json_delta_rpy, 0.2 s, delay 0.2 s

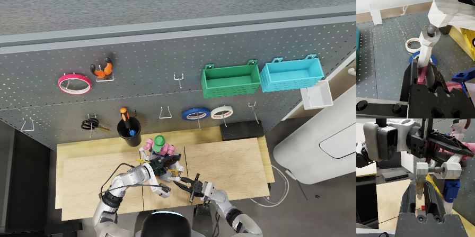R 221 0 249, 27 94 23, 96 -26 -4, 12. L 297 7 285, 55 -78 -31, 8 42 -90, 15. Camera 75 -10 1257, 36 2 -93, 8 -100 1

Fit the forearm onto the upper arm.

{"right": {"position": {"x": 4.4, "y": -0.8, "z": 0.4}, "rotation": {"roll": -0.2, "pitch": -0.1, "yaw": -0.1}, "grip": 0.00}, "left": {"grip": 0.00}}
